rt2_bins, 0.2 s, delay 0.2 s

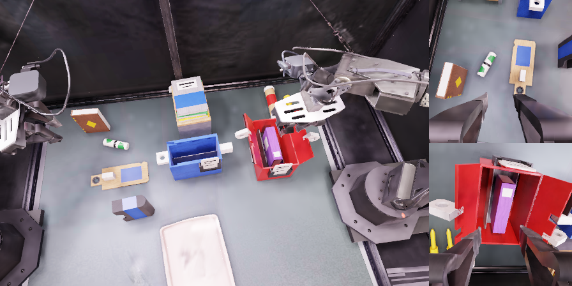R 160 -252 171, 12 16 -98, -18 97 14, 42. L 213 269 201, 7 -42 -91, -99 -16 0, 27. Camera -122 -38 732, 43 -6 -90, -14 -99 0

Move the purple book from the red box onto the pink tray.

0 128 131 115 117 137 116 56 128 128 128 128 128 128 126
